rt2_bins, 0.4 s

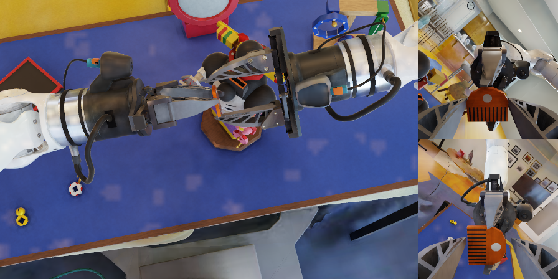R 331 -26 487, 0 98 -20, 77 12 62, 46. L 332 -9 487, -4 -99 13, -64 13 76, 41. Camera 78 31 1036, 34 -5 -94, -15 -99 0

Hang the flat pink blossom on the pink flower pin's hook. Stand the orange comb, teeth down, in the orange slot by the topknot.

0 128 110 132 123 127 127 110 128 128 128 128 128 127 255
